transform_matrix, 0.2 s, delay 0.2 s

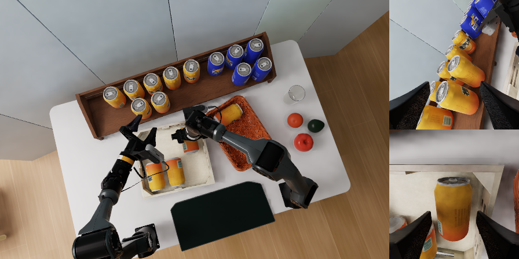R 320 23 75, -5 15 -99, -7 -99 -15, 71. L 393 165 204, 76 -58 -29, -56 -37 -74, 76. Camera 187 45 1152, 14 -4 -99, -28 -96 0
right matrix: 0.996 -0.075 -0.047 0.320 -0.066 -0.986 0.155 0.023 -0.057 -0.151 -0.987 0.075; gripper: 0.071
left matrix: -0.319 -0.563 0.763 0.393 -0.724 -0.374 -0.579 0.165 0.611 -0.737 -0.288 0.204; gripper: 0.076

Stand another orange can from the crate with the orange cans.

right matrix: 0.995 -0.069 -0.070 0.319 -0.059 -0.988 0.142 0.029 -0.079 -0.137 -0.987 0.035
left matrix: -0.495 -0.537 0.683 0.355 -0.868 0.277 -0.411 0.155 0.031 -0.797 -0.603 0.156
